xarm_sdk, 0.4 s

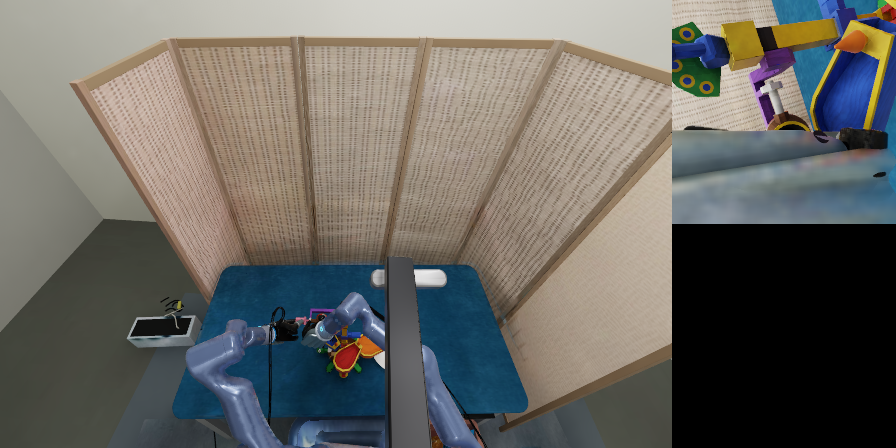R 421 148 290, 87 -22 -44, -37 29 -88, 34, tips -33 84 130, -32 138 133, -28 83 92, -42 84 79, -72 97 93. L 429 227 281, 49 -86 16, 44 8 -90, 21, tips 16 83 122, 14 127 125, 15 85 84, 29 85 71, 58 99 87. Camera -56 73 1302, 70 4 -72, 5 -100 0
right.set_servo_cartesian([421.5, 148.3, 289.6, -116.4, 9.6, -109.1])
right.set_gripper_position(320)
right.move_thumb(-33.2, 84.2, 129.6)
right.move_index(-32.5, 138.3, 132.6)
right.move_middle(-27.8, 83.4, 92.0)
right.move_ring(-41.9, 84.1, 78.6)
right.move_little(-71.6, 97.5, 92.6)
left.set_servo_cartesian([429.0, 227.3, 281.2, -80.1, 24.5, -146.4])
left.set_gripper_position(192)
left.move_thumb(16.5, 83.5, 122.4)
left.move_index(13.8, 127.4, 124.8)
left.move_middle(14.9, 84.8, 84.3)
left.move_ring(29.2, 85.0, 71.1)
left.move_little(57.9, 98.8, 87.3)

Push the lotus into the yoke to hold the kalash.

right.set_servo_cartesian([421.5, 147.9, 289.6, -116.5, 9.5, -109.1])
right.set_gripper_position(0)
right.move_thumb(-33.3, 83.9, 129.8)
right.move_index(-32.4, 137.8, 132.5)
left.set_servo_cartesian([428.8, 217.8, 281.5, -80.1, 24.4, -146.7])
left.set_gripper_position(0)
left.move_thumb(16.5, 83.4, 122.4)
left.move_index(13.7, 126.9, 124.6)
left.move_little(57.8, 98.7, 87.2)
